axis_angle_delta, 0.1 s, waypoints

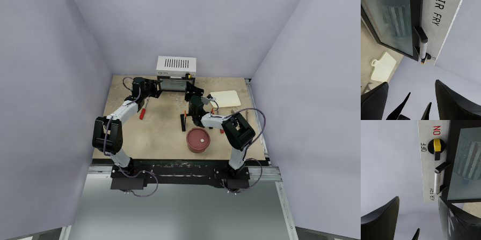R 470 -37 243, 100 -5 0, 0 8 -100, 49. L 480 132 230, 83 -38 -40, 42 -2 91, 60. Camera -156 20 979, 47 -1 -88, 1 -100 2

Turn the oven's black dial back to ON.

done
